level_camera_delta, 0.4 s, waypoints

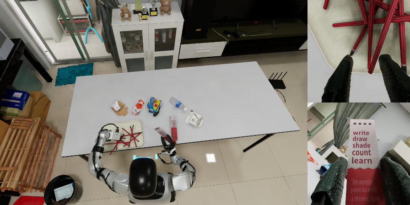R 74 1070 409, -42 -50 76, 74 -67 -3, 42. L -317 1117 434, -2 94 35, -13 34 -93, 33. Camera 1185, 0 84 54, 100 0 0

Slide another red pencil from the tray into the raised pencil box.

R500500500500500500458 L481510494491493498501
